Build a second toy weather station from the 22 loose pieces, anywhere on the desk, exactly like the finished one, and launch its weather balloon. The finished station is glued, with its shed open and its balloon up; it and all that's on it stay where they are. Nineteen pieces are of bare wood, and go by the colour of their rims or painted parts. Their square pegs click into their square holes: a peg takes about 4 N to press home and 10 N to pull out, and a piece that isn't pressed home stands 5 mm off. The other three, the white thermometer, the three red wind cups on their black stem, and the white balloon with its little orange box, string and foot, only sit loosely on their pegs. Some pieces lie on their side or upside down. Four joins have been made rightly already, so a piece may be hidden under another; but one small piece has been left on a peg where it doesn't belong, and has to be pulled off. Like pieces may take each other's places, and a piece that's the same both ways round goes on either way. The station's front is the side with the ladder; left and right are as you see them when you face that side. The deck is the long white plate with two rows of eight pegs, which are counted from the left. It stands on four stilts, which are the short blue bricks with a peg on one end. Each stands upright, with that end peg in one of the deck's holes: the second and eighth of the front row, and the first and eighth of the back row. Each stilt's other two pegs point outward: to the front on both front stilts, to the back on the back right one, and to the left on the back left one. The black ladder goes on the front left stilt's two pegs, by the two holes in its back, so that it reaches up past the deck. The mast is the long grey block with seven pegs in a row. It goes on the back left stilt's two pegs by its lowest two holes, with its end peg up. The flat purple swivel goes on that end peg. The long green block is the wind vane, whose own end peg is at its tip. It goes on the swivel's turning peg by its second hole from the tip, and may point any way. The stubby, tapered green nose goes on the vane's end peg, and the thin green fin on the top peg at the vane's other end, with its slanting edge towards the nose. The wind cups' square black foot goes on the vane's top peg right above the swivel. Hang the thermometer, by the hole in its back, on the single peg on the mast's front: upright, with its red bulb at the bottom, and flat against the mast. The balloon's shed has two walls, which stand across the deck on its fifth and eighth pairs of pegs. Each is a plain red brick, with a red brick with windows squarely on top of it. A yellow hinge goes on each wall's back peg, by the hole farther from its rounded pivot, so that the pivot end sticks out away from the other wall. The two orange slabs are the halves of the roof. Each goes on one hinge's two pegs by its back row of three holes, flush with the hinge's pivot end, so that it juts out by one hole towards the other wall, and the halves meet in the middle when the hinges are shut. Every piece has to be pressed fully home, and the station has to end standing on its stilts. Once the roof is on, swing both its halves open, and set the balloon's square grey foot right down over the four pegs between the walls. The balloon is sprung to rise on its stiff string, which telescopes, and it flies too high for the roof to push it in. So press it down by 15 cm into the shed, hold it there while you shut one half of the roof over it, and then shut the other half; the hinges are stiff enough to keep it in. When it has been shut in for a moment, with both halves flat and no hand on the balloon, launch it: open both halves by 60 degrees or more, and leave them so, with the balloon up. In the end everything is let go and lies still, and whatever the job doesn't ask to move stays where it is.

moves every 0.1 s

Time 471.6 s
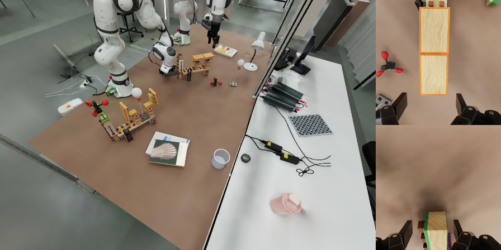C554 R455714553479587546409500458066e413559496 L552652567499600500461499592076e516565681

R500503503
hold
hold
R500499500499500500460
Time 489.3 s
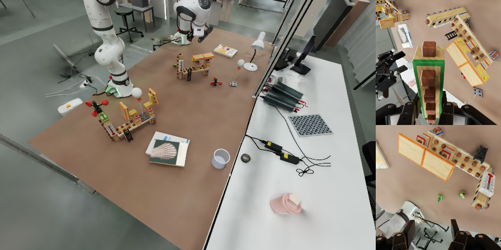C554 R510629545491578562434542437059e398553492 L524614593512561422537570561032e490555753

R461562535479522512500 L500501552
R463561535479522511500 L497498533
R465561535480523510500 L496497518
R467560536480523508500 L496496507
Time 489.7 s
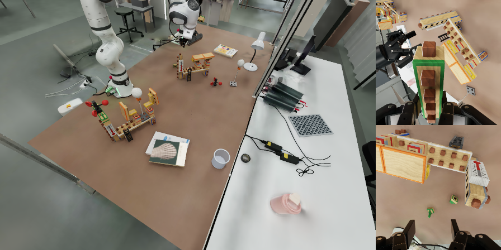C554 R499649558493589546418521447059e393552497 L524615604512561422536571561032e488561765

R468559536481523507500 L496496501
R469559537481524506500 L497495499
R471559538481524506500 L497495499
R474561541482524505500 L497495499
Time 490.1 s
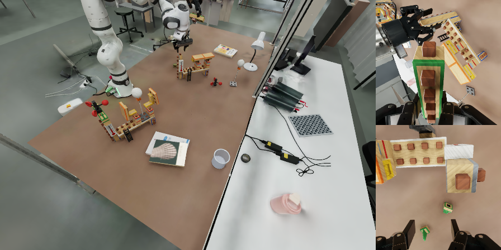C554 R488668568497596527406507466059e394553501 L524615604512561422536571561032e487562766

R476563544484525504500 L497495499
R478563545485525503500 L497495499
R479564546486524503500 L497495499
R483558542487522502500 L497495499
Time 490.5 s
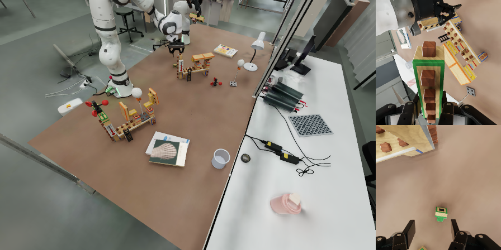C554 R478687580499600510401500489059e403556506 L524615604511561421536571560032e488562766

R488552539488520501500 L498495499
R497543530492516500500 L499495499
R503537523494512500500 L500496500
R508525513496507499500 L501497500
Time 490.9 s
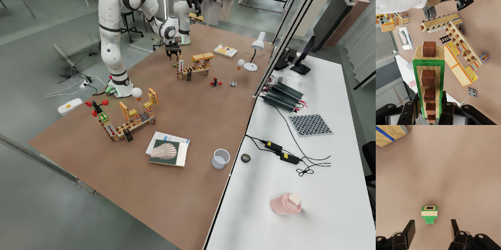C554 R472700588499600501400499503059e413562512 L523614604510560421536572559032e489562766

R511514507498505499500 L501498499
R511505505499503499500
R511501504499502498500
R509500504498502498500
